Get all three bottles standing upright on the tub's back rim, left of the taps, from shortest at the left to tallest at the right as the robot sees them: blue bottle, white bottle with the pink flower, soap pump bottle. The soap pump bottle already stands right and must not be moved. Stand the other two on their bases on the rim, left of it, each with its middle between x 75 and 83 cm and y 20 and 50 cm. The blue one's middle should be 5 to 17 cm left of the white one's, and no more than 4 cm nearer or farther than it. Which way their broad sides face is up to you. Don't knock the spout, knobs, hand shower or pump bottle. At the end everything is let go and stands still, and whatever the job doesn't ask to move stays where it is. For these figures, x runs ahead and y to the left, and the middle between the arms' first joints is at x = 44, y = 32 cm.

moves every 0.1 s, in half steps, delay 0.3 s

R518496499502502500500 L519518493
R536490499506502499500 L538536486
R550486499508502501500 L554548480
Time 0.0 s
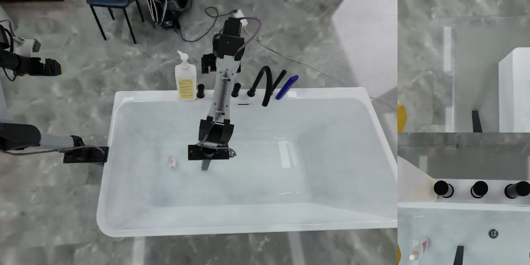C570 R526654379496589546600501506094 L351655377499589546600501502094

R550482499512500502500 L559546475
R549478503514498502500 L557548476504492499500
R533478505514494502500 L538536482502490500500
R535474507516494500500 L536536483502490500500
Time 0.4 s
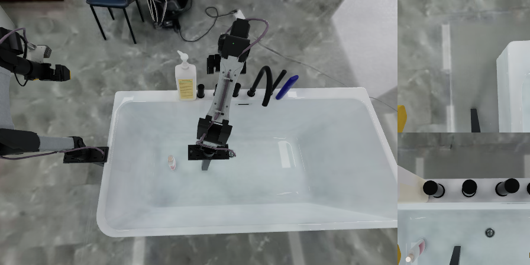C570 R533654378499589546600500501094 L358662375500589545600501498094

R542468508518494499500 L542542482502490500500
R554464508518496499500 L553550476502492500500
R540466510518496499500 L538536482504490499500
R538466509518494499500 L536536483504488499500
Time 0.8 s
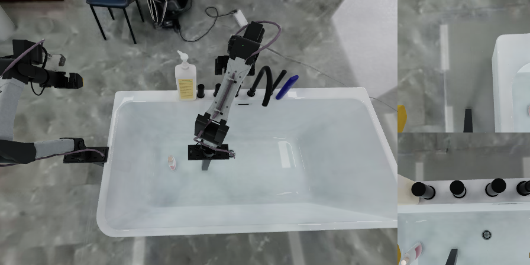C570 R540654377499587549600501500094 L367670372500589545600501497094

R544464508520496499500 L540542484504488499500
R554462508522496499500 L549550479502490500500
R540466508520496499500 L536538485502488500500
R540464510520494497500 L534538483504488499500
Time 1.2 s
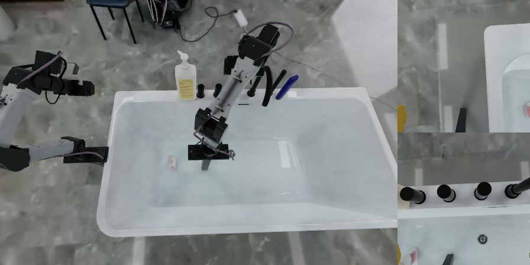C570 R549652377500585553600502498094 L376678368501589545600501496094

R546462510522496497500 L540540484506488499500
R556462508522496497500 L549550479504490499500
R542466508520496497500 L534538485504488499500
R542466508520494495500 L534540485504488499500
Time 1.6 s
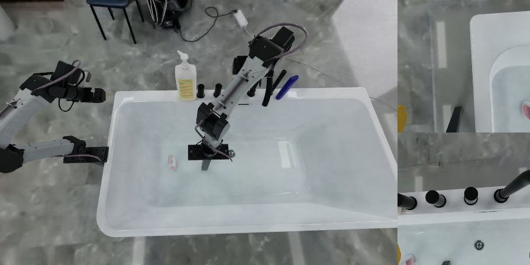C570 R557650376500582557600503496094 L384686365501590544600501496094

R545464506521496495500 L540548484504488499500
R557462506523498495500 L549558479502490500500
R544466508520496497500 L534546483502490500500
R544468508520496497500 L534544483504488499500
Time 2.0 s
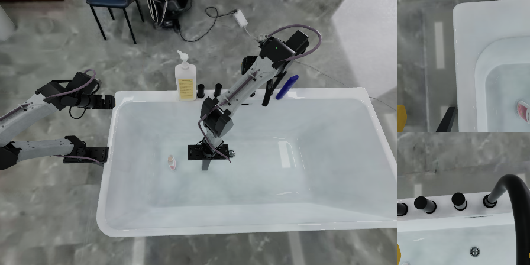C570 R566649376501579561600503495094 L393693361501589545600501496094

R547468505521496495500 L540544482504490499500
R557468502523496495500 L547556477502492502500
R545468504521496495500 L532544483502490502500
R545470506521496495500 L532544483504490501500
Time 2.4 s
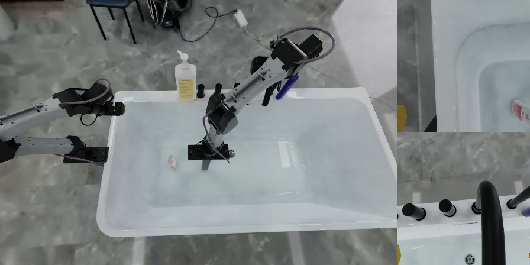C570 R575647375502575566600503493094 L401701358502589545600500496094

R549470505521496495500 L540546482506490499500
R559472502523496495500 L547558475504492501500
R545476504520496495500 L531546479502492502500
R545478504521494495500 L531544479504492499500
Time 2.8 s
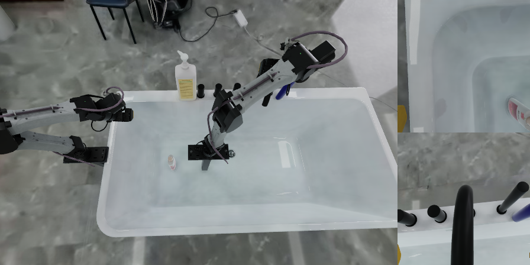C570 R583647374503571570600503492094 L409710354501589545600500496094

R549478503523494493500 L539546478506494499500
R561480501523496493500 L546558471504494501500
R545482502520496495500 L529546478502494502500
R543488504520494495500 L531542479504494499500
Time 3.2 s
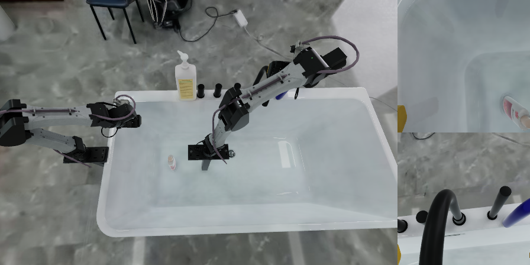C570 R592647373503567575600504492094 L417718350501589545600500496094

R547490501521492493500 L543542478506494497500
R557496500523492493500 L550554471504496499500
R545494502520494495500 L544538480506494497500
R539500505520492495500 L554530482507494493500
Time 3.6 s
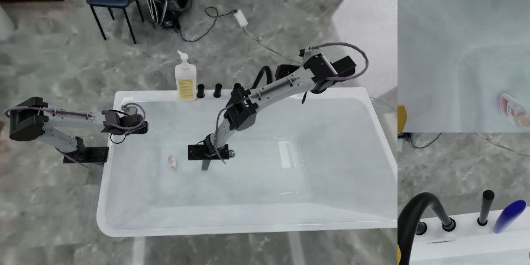C570 R600649372503562578600504493094 L423727345500590544600502496094

R537502507519492493500 L564532479507496491500
R543512506519492493500 L569542472505498493500
R533512503516492496500 L553532478505496493500
R529524504514492500500 L553532476505496493500
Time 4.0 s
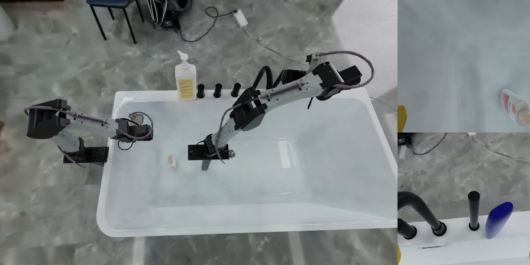C570 R608653372502557582600504494094 L428736339499590544600504495094

R527532506514492500500 L561536473505496493500
R531544506516490500500 L568546466505498493500
R523540505512492502500 L555536476505498493500
R521542505512492502500 L553536474505498493500
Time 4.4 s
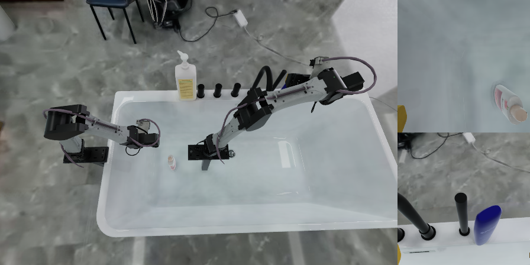C570 R614657372502553585600501497094 L435744334499590544600504495094

R519542507512492502500 L557542472505498493500
R519550507512492502500 L564552465505498493500
R517544506511492505500 L551540473505498493500
R515546506509492505500 L549542473505498493500
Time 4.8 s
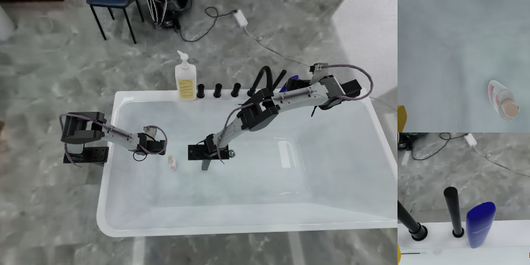C570 R618665373499550586600501500094 L442752328499590544600504493094

R515546506510492503500 L555546472505498493500
R517552508512492500500 L560558465505500493500
R513542506510494503500 L546546471505500495500
R511540505509494505500 L541548476505498495500
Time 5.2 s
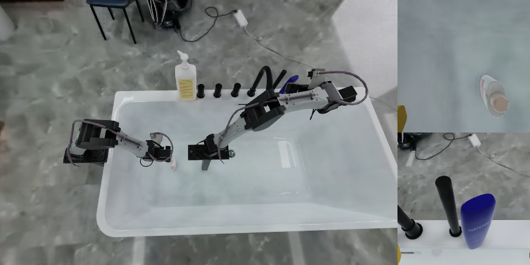C570 R620673374496549587600502504094 L449760323500590545600504493094

R509534505508494503500 L540548480503498493500
R511532505510494501500 L536552481503498495500
R509528505510496501500 L528548482
R507524505508496503500 L528538484503500495500
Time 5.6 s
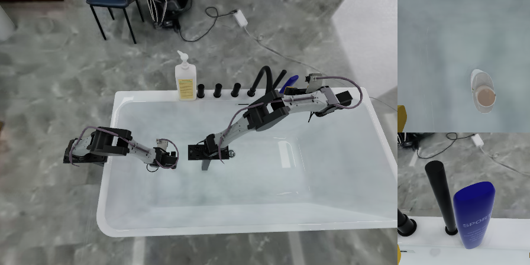C570 R622681375493548588600502507094 L455769318501589545600503492094

R505518503509496505500 L523530489503500495500
R505514503509496505500 L519526493503498495500
R505508503508498503500 L518524495503498495500
R505502503508498501500 L516522496503498495500
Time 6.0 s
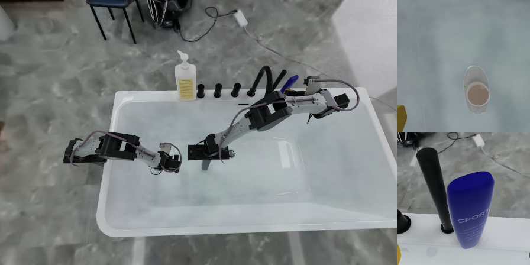C570 R623686376492547588600501508094 L458776315501589545600504491094

R505502503508498501500 L516522496503500495500
R502504502508498503500 L516520496503500495500
R503508504508498503500 L514520496503500495500
R503506504508498503500 L514516496
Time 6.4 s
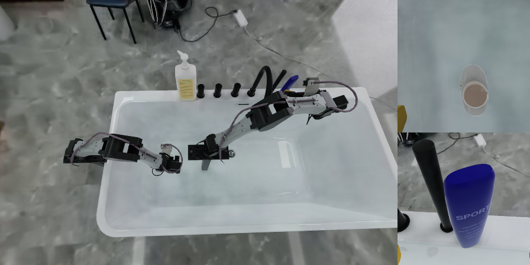C570 R624688376491547588600501509094 L459780315501589545600503492094

R502506502507498505500 L514510496
R500504502507498505500 L514506496503500495500
R500502502507498505500 L514504498503500495500
R500498502507498503500 L512504498503500495500
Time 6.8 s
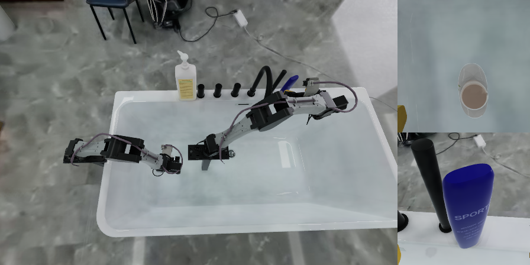C570 R624688376491546588600501510094 L459782314501589545600503492094

R502496502507498503500 L512504498
R502496502506500501500 L508502499
R504492501 L506502499
R504490499
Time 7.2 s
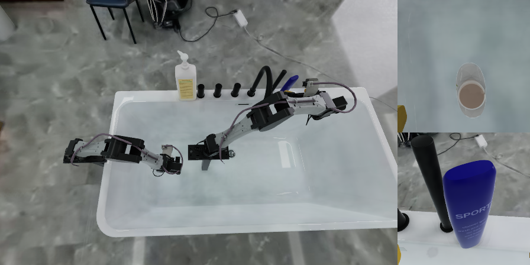C570 R624690376490546588599502510094 L460783314502589545600502491094

R502492498
R502494500
R502496500
R500496500
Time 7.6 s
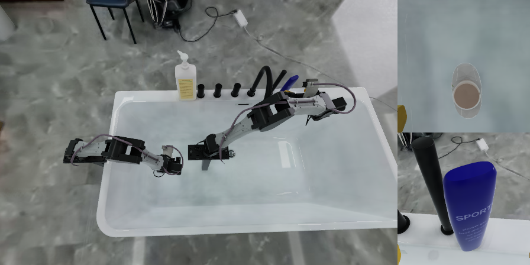C570 R624690376489544589599502511094 L461783314503589546600501492094

hold
hold
hold
hold
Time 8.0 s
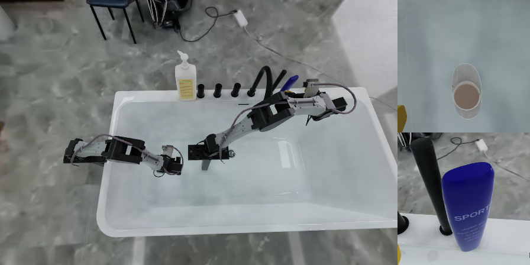C570 R624689376490543590599502510094 L461783314503589546600501492094

hold
hold
R501506518500500500482 L499528496500494500484
R501514538500500500482 L499554492500488500484
R497522551499500504491 L493578497500486502492
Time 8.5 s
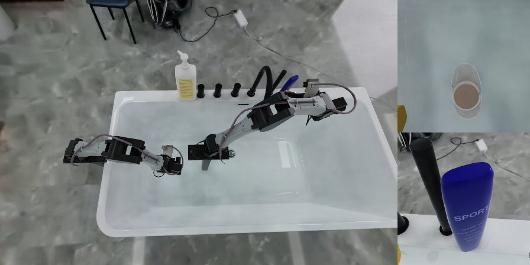C570 R624689376490543590599502510094 L461783314503589546600501492094

R486528559497498508500 L490584503500488500500
R483530551495498511500 L491568507500490500500
R486536546493500509500 L495552509500494500500
R490540546493502509500 L504544512
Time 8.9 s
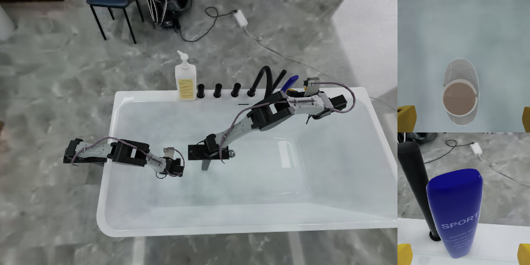C570 R627690380492542591600498509076 L462793313501588547600501496079

R489544548493502509500 L506540511
R487544548493500511500 L500538512
R488544542492500511500 L496532515
R491546538491500509500 L496526517
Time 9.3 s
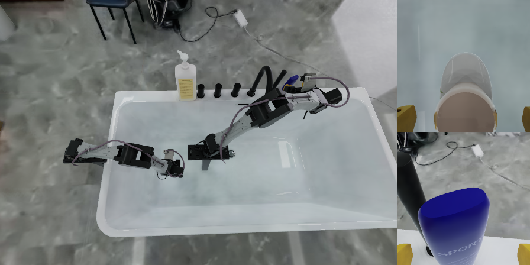C570 R626692387492541591599497510076 L461803313500588547600501498079

R494546527493502509500 L500514516
R496546517493502509500 L500506516
R493544511491502509500 L500500514
R495540509491500507500 L500500514
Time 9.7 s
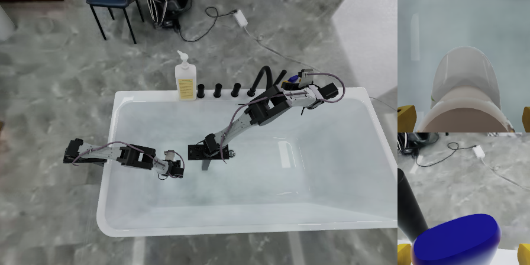C570 R625692393492541591599498510076 L460808313500588547600501498079

R495538509493500507500 L500500514
R495536509493500507500 L500500514
R495532509495498507460 L498500512500498502460
R497522507497498505460 L499500506500500502460
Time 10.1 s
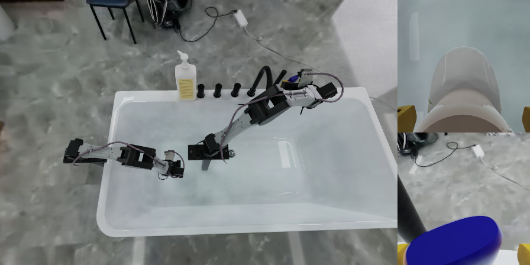C570 R625693394492541591600499509076 L461808314500588547600501498079

R498510502498500500460 L498500502500500502460
R500508502498500500460 L498500500500500500460
R500508502498500500460 L500500500500500500461
R500508502498500500460 L498500500500500500462
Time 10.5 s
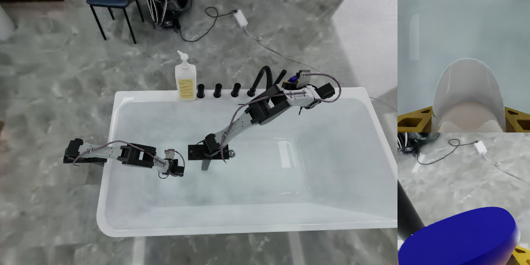C570 R624697394491543590600502510053 L461808315500588547600501499040

R500508502 L498500500500500500462
R502494500 L498480500
R504478497 L498462500
R509450495 L498426500
R513422490 L506390499
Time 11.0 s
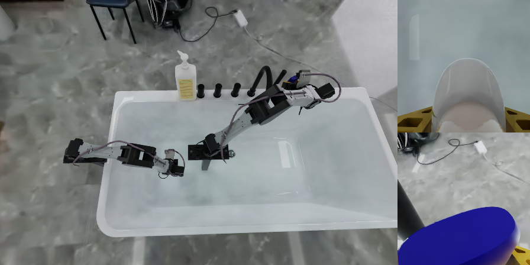C570 R624697394491543590600502510053 L461808315500588547600501499039

R518394485505500493490 L528358496499500492490
R524366484510500484490 L548342495498500486490
R524362486515498480490 L544356496498500486490
R522372485517498479490 L530378496499500490490
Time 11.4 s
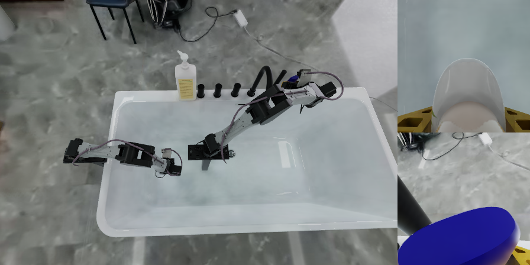C570 R623696393487548587599511509053 L455802316495588547600507499039

R520408483516498484490 L514420498
R516434486514498486490 L506450499
R512446488514498488490 L506466499
R509444491514498488490 L508468499
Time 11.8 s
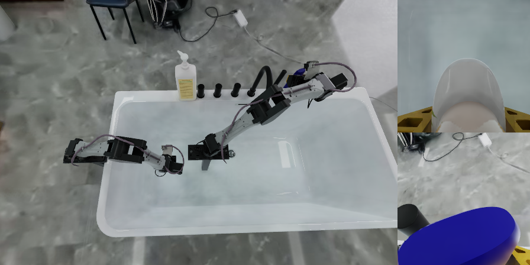C570 R624683393488549586599509509053 L460784315499588547600502499039

R509438491516498488490 L512466498
R508436489516498488490 L514470498
R505442491515498490490 L514476498
R499454494511498492490 L506488499
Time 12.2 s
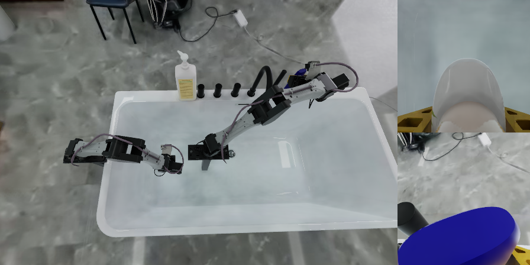C570 R625683393488549586599508509053 L459782315498588547600503499039

R496466499507498495490
R494472501505498495490 L494504501
R496474501503500495490 L498504500
R496480499
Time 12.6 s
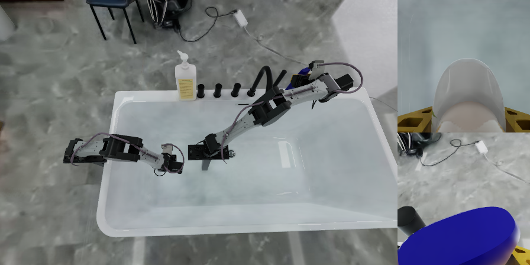C570 R627679391489545589599505510053 L461778315501589546600500499039

R498482498
R498488500
hold
R500508500
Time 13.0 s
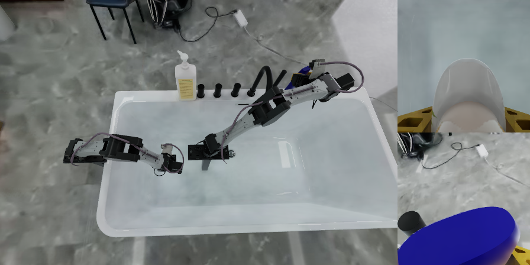C570 R626677391489544589599504511053 L461778315500589547600500499039

R500510500
R500510500
R500510500
R500510500
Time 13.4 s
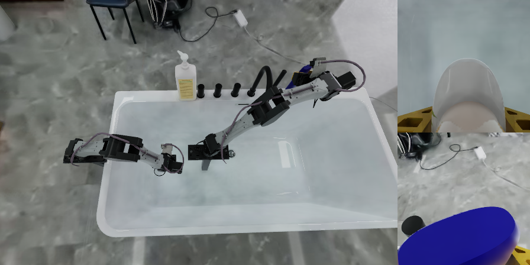C570 R626675391490543590599501511053 L461778315500589547600500499039

R500510500
R500510500
R498510500
R500510500
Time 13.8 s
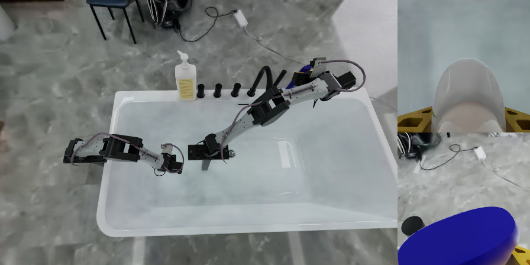C570 R626675391490543590599502510053 L461778315500589547600500499039

R500508500
hold
hold
hold
